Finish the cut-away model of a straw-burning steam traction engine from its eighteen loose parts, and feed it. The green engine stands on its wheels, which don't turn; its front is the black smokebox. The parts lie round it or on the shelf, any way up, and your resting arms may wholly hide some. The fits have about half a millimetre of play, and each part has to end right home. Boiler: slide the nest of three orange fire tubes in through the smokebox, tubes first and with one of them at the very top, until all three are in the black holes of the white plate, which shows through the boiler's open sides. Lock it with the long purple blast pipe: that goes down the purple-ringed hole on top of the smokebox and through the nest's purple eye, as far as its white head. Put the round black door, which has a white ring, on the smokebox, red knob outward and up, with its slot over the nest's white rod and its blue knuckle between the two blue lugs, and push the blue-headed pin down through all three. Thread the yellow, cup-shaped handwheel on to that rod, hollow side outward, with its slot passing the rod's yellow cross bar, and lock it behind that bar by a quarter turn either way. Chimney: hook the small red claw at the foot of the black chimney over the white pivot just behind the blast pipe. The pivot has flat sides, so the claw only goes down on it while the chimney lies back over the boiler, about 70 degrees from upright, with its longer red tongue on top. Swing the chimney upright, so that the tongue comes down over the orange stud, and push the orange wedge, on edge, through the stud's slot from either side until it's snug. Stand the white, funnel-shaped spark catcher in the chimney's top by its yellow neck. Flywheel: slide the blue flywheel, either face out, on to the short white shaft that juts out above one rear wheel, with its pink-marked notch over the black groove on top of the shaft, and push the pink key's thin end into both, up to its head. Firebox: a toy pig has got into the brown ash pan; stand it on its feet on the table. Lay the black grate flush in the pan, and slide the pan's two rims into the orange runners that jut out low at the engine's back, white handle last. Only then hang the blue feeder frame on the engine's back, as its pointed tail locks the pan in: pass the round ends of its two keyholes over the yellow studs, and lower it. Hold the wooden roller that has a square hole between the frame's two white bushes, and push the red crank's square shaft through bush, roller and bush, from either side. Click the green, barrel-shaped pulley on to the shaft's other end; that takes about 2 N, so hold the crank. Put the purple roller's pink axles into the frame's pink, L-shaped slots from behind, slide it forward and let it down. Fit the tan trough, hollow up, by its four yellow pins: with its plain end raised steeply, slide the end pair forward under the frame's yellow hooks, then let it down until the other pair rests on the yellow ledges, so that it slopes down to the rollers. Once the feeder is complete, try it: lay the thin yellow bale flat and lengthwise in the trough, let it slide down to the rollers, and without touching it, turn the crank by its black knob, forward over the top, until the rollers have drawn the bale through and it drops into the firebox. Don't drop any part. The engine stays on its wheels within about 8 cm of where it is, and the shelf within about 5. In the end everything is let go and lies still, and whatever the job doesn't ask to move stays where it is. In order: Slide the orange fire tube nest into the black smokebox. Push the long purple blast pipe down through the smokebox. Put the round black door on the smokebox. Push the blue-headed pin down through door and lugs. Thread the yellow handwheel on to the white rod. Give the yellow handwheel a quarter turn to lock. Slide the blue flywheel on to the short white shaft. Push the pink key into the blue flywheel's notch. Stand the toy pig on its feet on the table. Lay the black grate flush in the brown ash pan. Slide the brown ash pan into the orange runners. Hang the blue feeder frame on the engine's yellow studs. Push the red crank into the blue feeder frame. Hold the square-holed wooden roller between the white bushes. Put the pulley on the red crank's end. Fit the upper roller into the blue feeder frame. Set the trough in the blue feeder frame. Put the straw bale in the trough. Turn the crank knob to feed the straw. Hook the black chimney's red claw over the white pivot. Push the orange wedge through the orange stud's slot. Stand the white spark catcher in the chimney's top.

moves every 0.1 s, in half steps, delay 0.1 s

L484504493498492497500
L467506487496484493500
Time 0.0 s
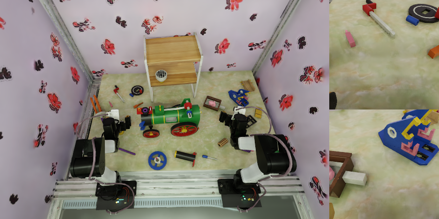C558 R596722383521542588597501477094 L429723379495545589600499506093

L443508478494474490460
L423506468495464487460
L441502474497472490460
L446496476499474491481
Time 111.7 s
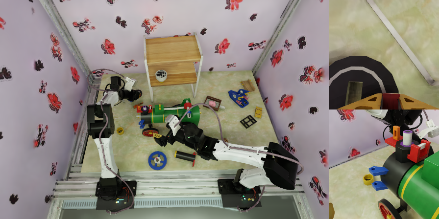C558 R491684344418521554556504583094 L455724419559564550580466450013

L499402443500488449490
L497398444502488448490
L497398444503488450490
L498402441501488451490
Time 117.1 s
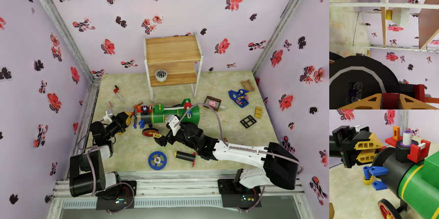C558 R491684344418522554556504583094 L454692367568503574500400503013

L501494502
L500498500
hold
hold
L500498500
L502496499502502499490
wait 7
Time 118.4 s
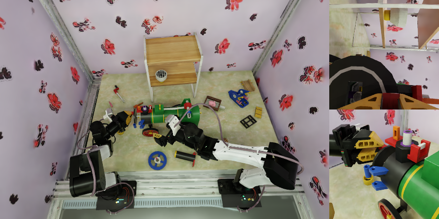C558 R491684344418522554556504583094 L454692367568502574501400502013

hold
hold
hold
hold
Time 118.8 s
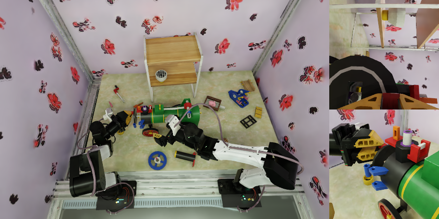C558 R491684344418522554556504583094 L454691367568501574501400501013

hold
L500504500
hold
hold
hold
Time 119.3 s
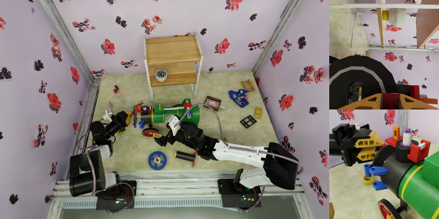C558 R491684344418522554556504583094 L454691367568502574501400502013

hold
hold
L498502501
L496502500500504500490
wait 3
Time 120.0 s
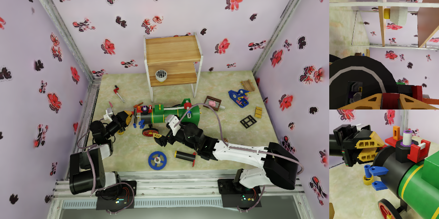C558 R491684344418522554556504583094 L455692367569502572501400502013

hold
L500498500
L503500501
L504500500
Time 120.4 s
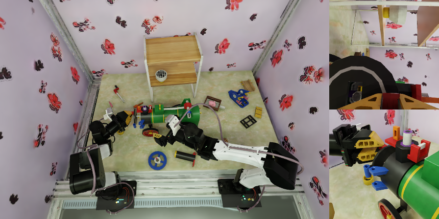C558 R491684344418522554555504583094 L455692367570501572501400501013

L505500501
hold
hold
hold
L504500502
L504500502
L505500501
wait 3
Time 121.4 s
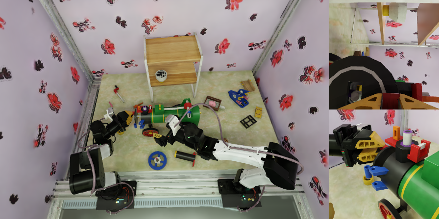C558 R491684344418522554556504583094 L455692367570501571501400501013

L501500502
hold
hold
L504500500
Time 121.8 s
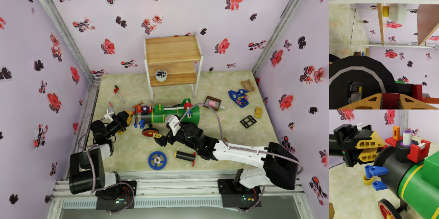C558 R491684344418522553555504583094 L456692367570502572501400501013

L508500498
L511500498
L511500498
L510500497
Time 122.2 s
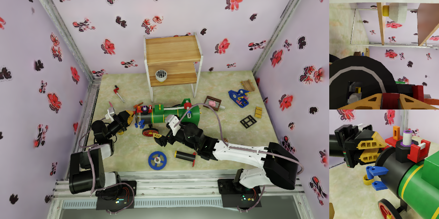C558 R491684344418522554555504583094 L457692367570502572501400501013

L510500497
L505500497
L502502496
L501502497
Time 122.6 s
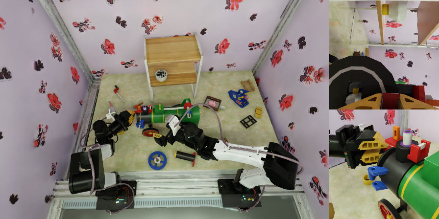C558 R491684344418522554556504583094 L458691368570501572501400501013

L502502496
L502502496
L502502496
L502504496
L502506496
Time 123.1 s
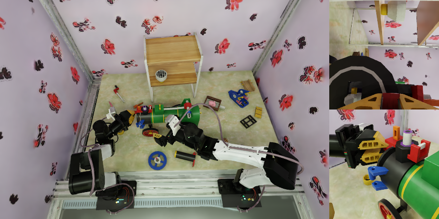C558 R491684344418522554555504583094 L458691368569501572501400501013

L502506496
L502506496
L503506498
L503504498
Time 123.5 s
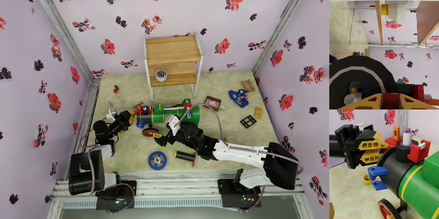C558 R491684344418522553555504583094 L459691367569501572501400501013

L503504498
L502504499
L503504501
hold
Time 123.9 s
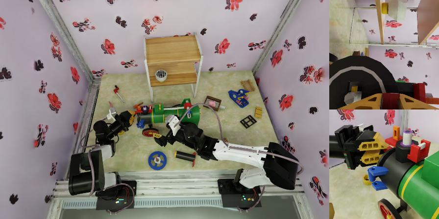C558 R491684344418522553555504583094 L459691367569501572501400501013

L503502501
hold
L503502501
L504500500
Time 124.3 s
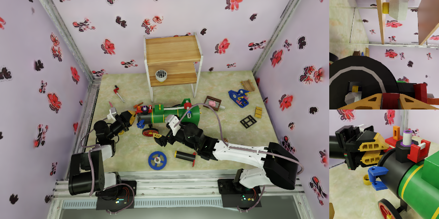C558 R491684344418522553555504583094 L459692367569502572501400501013

L507500500
L507500500
L508500502
L510500501
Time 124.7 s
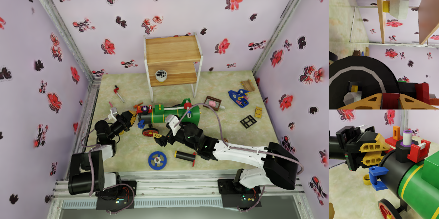C558 R491684344418522553555504583094 L461692367570502572501400502013

L510498501
L510498501
L505498501
L504498500
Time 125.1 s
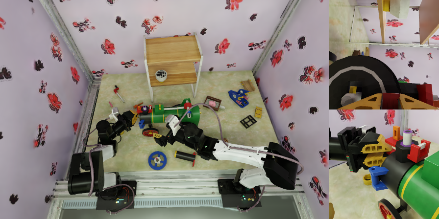C558 R491684344418522553555504583094 L462692368569502572501400502013

L503498498
L505498497
L505498497
L505498497
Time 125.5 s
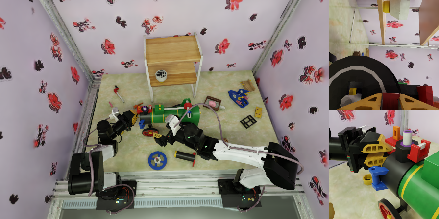C558 R491684344418522553555504583094 L462692368568502573501400502013

L504498495
L502498496
hold
hold
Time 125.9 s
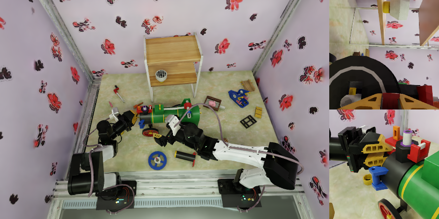C558 R491684344418522553555504583094 L462692368568502573501400502013

hold
L502500499500502500514
L500500500500500500514
L499502494498502501512
L493504488498504501500
L489508477496506500500
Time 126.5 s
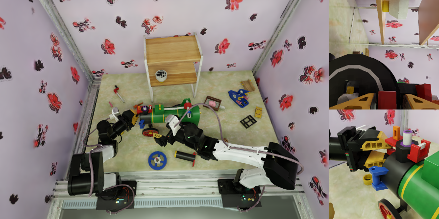C558 R491684344418522553555504583094 L462691367569501572501400501025

L484514470493508500500
L476512470496504500500
L474510476
L475510482497498499500
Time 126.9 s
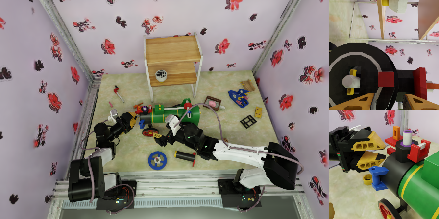C558 R491684344418522553555504583094 L460691363571502571501400502025

L478508487
L480506489498496501500
L479504492
L478504490
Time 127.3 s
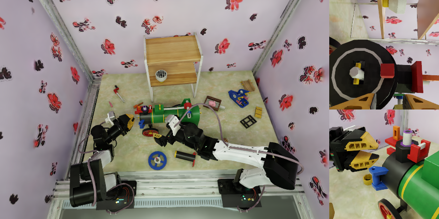C558 R491684344418522553555504583094 L457691361570501571501400500025

L477508493496496500500
L484512496
L489512497
L493514500
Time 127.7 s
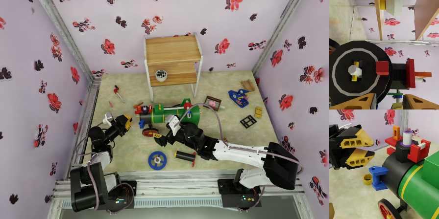C558 R491684344418522553555504583094 L456690360569501572501400500025

L491512501
L491512501
L492510502
L494510501
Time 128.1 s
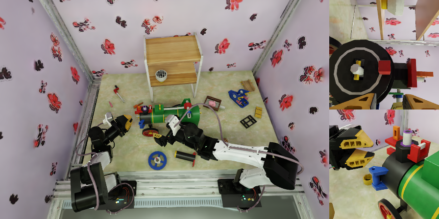C558 R491684344418522553555504583094 L455691359569501572501400501025

L497508502
L497506502
L498504501
hold
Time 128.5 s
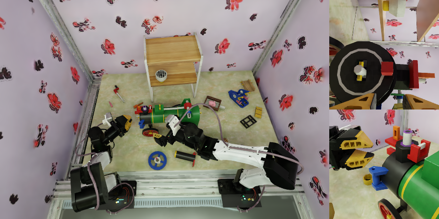C558 R491684344418522553555504583094 L455691360569502573501400502025

hold
hold
R514516504493508488500 L505506481490510499500
R527534507486516476500 L510508462479520496500
R538506513482522473500 L514480450492526507500
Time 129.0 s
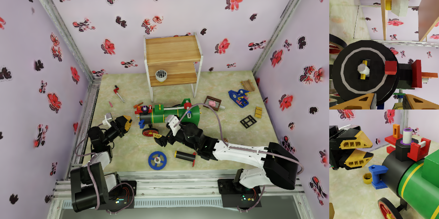C558 R492687344420527554557503582094 L454693358570505571500400507025

R542460517483528480500 L518448448513528518500
R548416523487530489500 L527440452523532524500
R556408525486532492500 L535452454524534525500
R566428529484532489500 L544472453520536526512
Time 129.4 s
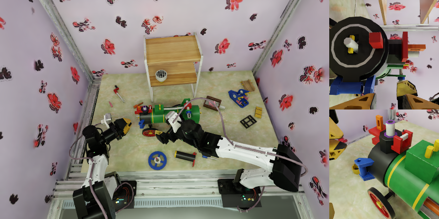C558 R496678347428535560565504576094 L457686351578507562511401497025

R571448530481532483500 L546482452520536526512
R582462540481534483500 L551480453523536528507
R588460543483532487500 L551480453527538530500
R593466547484530489500 L554482457530538531500
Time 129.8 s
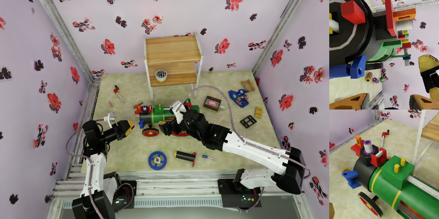C558 R504670353439544566575505566094 L463684345586513550524404485037

R593468547485528490500 L552484458530538531500
R593472547487526494500 L554492461530536531500
R588478543487522494500 L551496465528534532500
R585486543488518495500 L550498471529532534500
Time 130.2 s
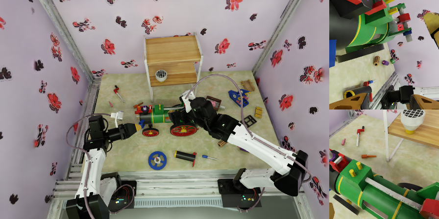C558 R517667363452551572584504554094 L472682340592520534532412465037

R580486541488514495500 L548498474529532534500
R575490541490512494500 L549502476529530534500
R573494541491510493500 L550504478529530534500
R569502543490508492500 L551508479528530532500
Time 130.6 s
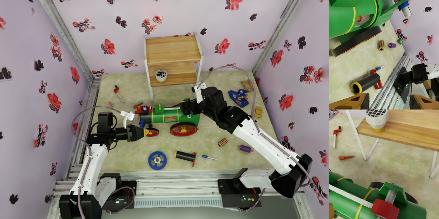C558 R531665371461554575590505543094 L480683335593531520537424447037

R569512546489508490500 L548506483526528533500
R543512530490502492500 L530502492521518525500
R542510528491502493500 L530502492521518525500
R547508533491502493500 L536504490522520526500
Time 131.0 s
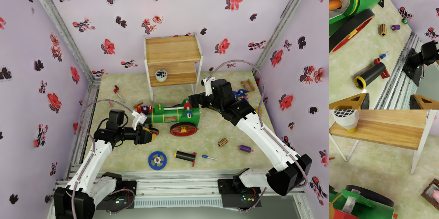C558 R540667378468559574593504537094 L487686333591541512538435434037

R542504528494502494500 L533500490517518520500
R547506533494504494500 L536502490519520521500
R550510533493504492500 L537504492520520523500
R541506529494502494500 L534500494518518519500
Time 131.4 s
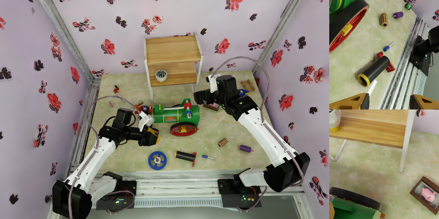C558 R549668384473561575595503532094 L493688330587550504535444425037

R548506534494506494500 L535502493519520521500
R552506537494506494500 L538504494520520523500
R544502532495506496500 L535502493518518519500
R527502519 L540506493519520521500
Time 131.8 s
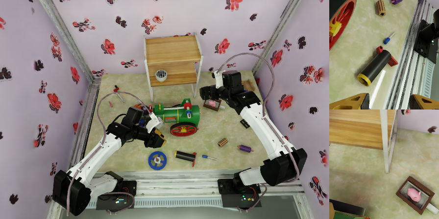C558 R558670391480563575597501526094 L500690327581558497530454416037

R504500502 L543508493521522525500
R499496498497494499500 L555512491525528527500
R499496498 L558516492526530529500
L554522494527528530500
